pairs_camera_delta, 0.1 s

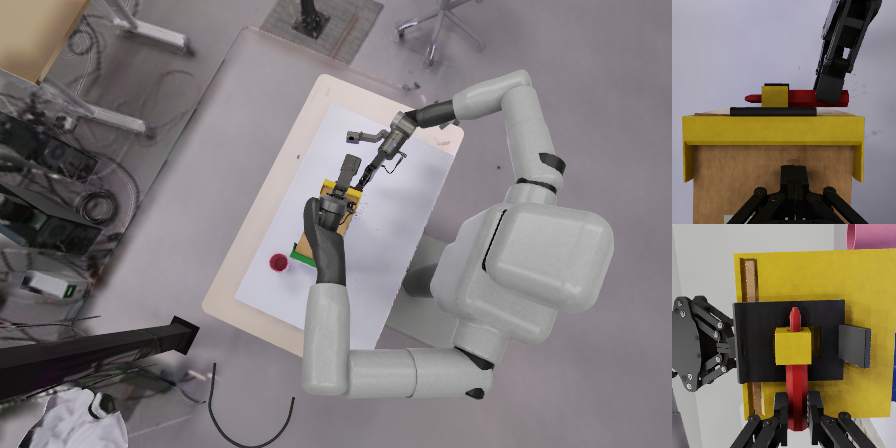R 68 -109 1097, -59 79 -15, 0 19 98, 13. L 20 -73 1049, 14 -21 97, 93 36 -6, 0. Camera 1240, 0 -19 -98

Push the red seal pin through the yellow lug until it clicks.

R: position x=-1 y=+0 z=+0 grip=+11 | L: position x=+1 y=+4 z=+4 rotation rx=-0.5 ry=+0.1 rz=-0.1
